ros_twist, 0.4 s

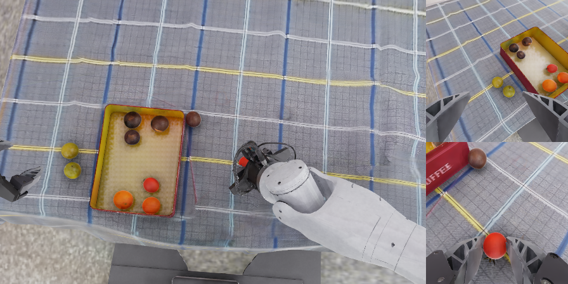R 363 -67 18, 38 33 -86, 65 -76 -1, 32. L 300 373 171, 49 -30 -82, -53 -85 0, 75. Camera 148 -12 1035, 25 2 -97, 10 -100 0

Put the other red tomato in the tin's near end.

right_twist: {linear: {x: 0.001, y: -0.002, z: 0.038}, angular: {x: -0.01, y: -0.01, z: 0.01}}
right_gripper: {position: 0.019}
left_twist: {linear: {x: 0.000, y: 0.000, z: 0.000}, angular: {x: 0.00, y: 0.00, z: 0.00}}
left_gripper: {position: 0.075}
